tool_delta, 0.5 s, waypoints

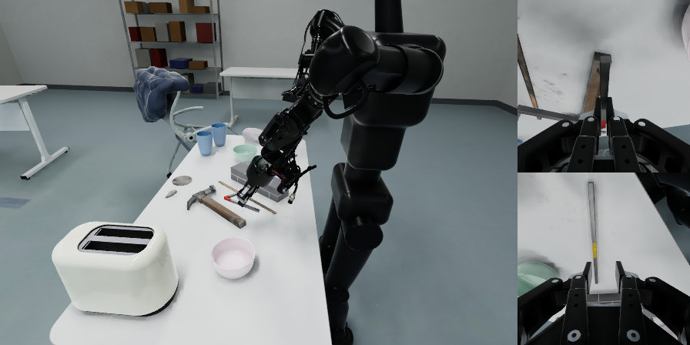R 143 465 1152, -28 92 -26, 67 -1 -74, 32. L -48 471 682, -41 88 25, -50 1 -86, 8. Camera 572, 0 48 88, 100 0 0

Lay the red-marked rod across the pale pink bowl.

R560483540502500500501 L552631470491500485492
